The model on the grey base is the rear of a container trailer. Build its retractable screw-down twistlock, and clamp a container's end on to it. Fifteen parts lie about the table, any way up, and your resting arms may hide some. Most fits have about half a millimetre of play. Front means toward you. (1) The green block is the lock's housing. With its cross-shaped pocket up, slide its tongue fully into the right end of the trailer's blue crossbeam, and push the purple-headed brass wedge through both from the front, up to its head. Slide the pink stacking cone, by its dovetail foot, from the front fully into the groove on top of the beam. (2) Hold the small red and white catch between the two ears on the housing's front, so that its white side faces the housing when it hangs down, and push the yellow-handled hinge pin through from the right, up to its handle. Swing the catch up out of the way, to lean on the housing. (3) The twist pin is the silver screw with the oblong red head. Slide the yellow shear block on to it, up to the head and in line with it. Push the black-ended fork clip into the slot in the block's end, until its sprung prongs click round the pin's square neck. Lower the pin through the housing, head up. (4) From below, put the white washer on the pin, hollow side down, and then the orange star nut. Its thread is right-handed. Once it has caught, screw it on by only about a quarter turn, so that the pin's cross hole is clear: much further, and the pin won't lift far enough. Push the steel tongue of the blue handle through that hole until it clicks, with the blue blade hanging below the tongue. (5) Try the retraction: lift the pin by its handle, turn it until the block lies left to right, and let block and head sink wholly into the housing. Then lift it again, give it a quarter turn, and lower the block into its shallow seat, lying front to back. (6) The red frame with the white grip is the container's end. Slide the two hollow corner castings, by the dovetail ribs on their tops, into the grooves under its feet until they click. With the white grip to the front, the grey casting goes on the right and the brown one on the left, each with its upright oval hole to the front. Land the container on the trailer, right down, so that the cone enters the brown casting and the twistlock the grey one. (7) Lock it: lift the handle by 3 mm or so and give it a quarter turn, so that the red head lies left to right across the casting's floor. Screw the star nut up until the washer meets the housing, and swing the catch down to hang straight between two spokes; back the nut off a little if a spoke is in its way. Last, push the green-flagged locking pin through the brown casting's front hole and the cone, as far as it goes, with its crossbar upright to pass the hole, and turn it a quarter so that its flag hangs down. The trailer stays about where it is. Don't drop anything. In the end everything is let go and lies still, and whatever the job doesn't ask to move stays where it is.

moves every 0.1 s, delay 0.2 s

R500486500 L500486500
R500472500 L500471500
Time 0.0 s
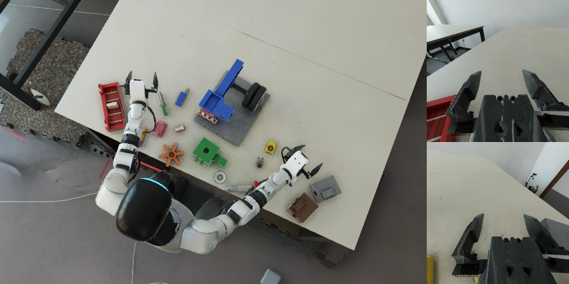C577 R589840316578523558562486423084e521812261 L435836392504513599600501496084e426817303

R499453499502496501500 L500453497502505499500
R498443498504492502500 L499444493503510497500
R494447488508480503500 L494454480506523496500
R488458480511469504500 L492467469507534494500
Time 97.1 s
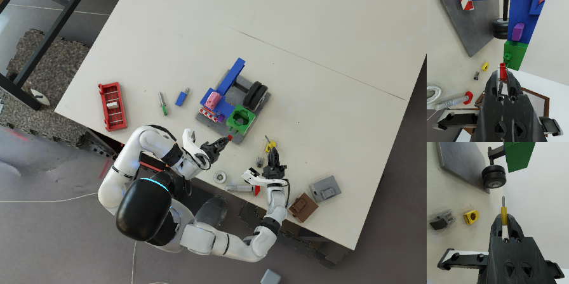C577 R548823320492509599519402510012e532801239 L512816323568543559524410537016e454768312

R461487499509472488490
R466491499505476494490
R480497499502486498490
R491500499500494500490
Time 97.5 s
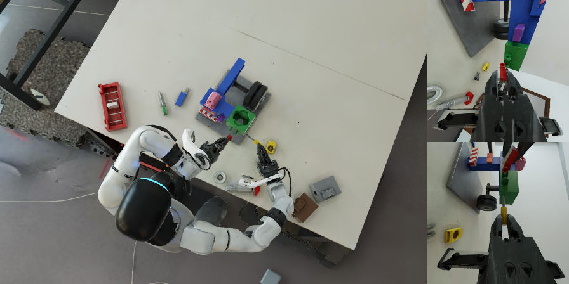C577 R534816321459500591499400500012e534799246 L512816323568543559524410537016e454768312

R499502498
R500499500
hold
hold
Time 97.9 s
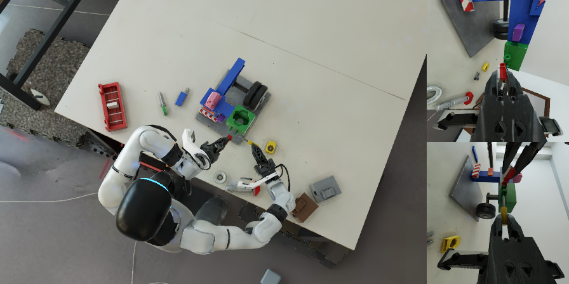C577 R532817320454501589499400500012e534798248 L512816323568543560524410537016e454768312

hold
hold
R499498503501501501490 L501499501
R498498505 L502499503
R497498506502502502490 L503499504501500499490
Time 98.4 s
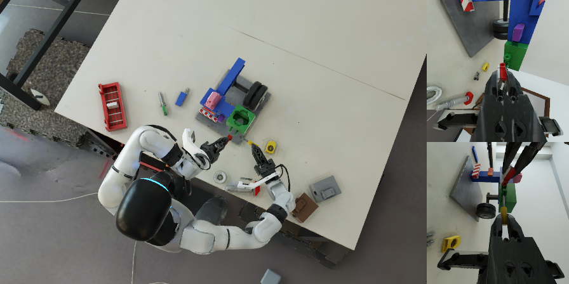C577 R532817320454501589499400501012e534798248 L512816323568543560524410537016e454768312

R497498506502502503490 L504498505
R499498504502502502490 L504498505
R500498502 L504499506
L504499506
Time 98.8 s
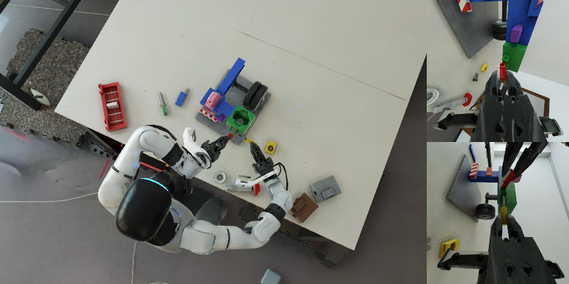C577 R531816322455498589501400499012e534799248 L513816324568542560524410537016e454768311

L505498507e503494496
L505498507e503492495
L504499507
L502502504
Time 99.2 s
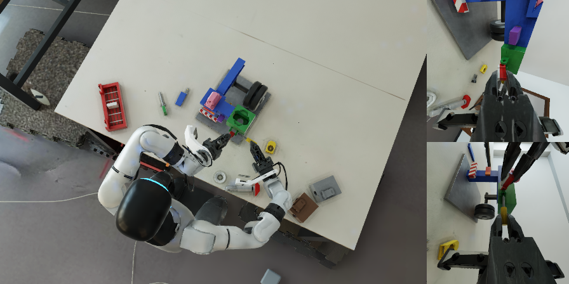C577 R531816322456498590501400499012e533799248 L514815326568542560524410536016e454767311

L501501502
hold
hold
hold
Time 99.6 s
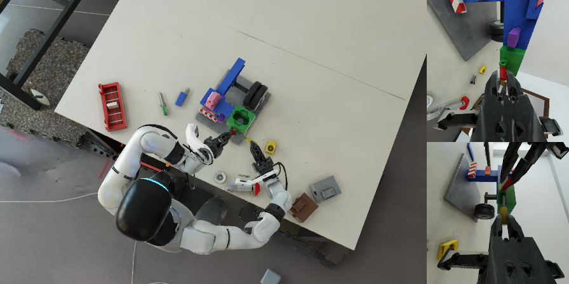C577 R531816322456498590502400498012e533799248 L514816327568542560523410537016e455766310

hold
R499500501
R497501501
R496501502
R495500503
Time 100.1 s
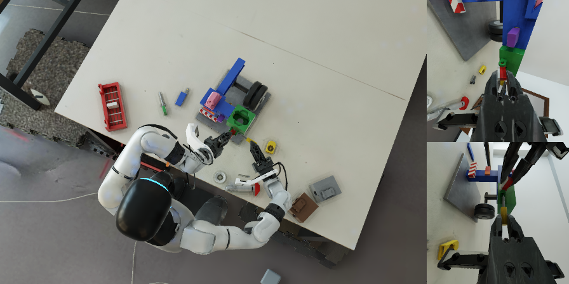C577 R531816322456498590502400498012e533799248 L515815327568542560523410536016e455766310

R495499503
R495499503501499501490
R492499504
R500500500500500500490
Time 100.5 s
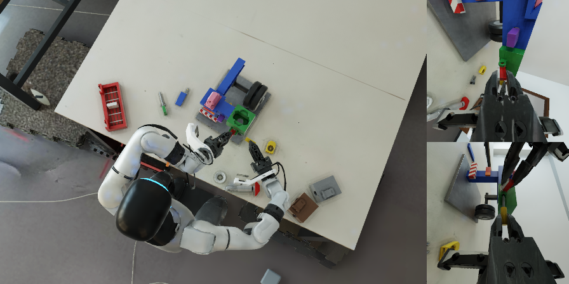C577 R530817323457498590502400499012e533800247 L515815328568542560524410536016e455766310

hold
hold
hold
R500499501500499500490
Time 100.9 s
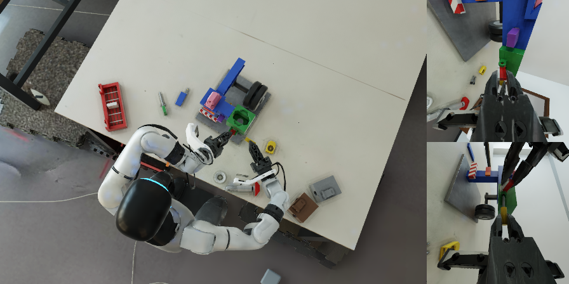C577 R530817323457498590502400499012e533800247 L515815328568542560524410536016e455766310

R499499502501498500490
R498499504
R496502504
R495503503
R495504502
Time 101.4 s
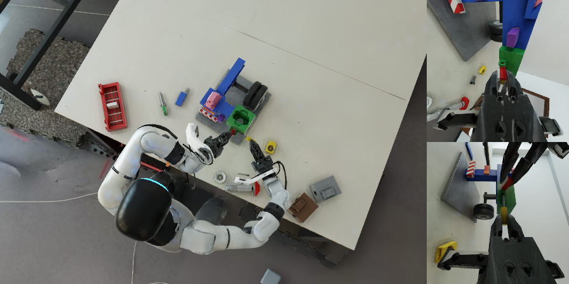C577 R531816324457497590502400498012e533800249 L515815328568542560523410536016e455766310

R494505500
R494505498
R494503497
R494501496
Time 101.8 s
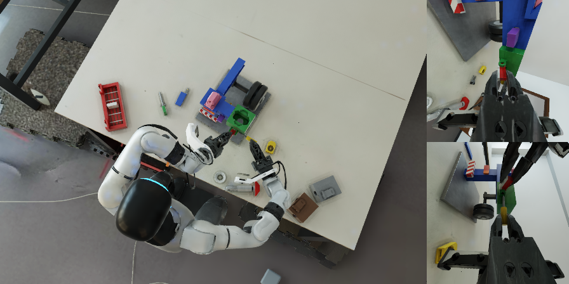C577 R531816324457496590502400497012e533800249 L515815328568542560524410536016e455766310

R495498498
R497495501
R498496503
R500496504
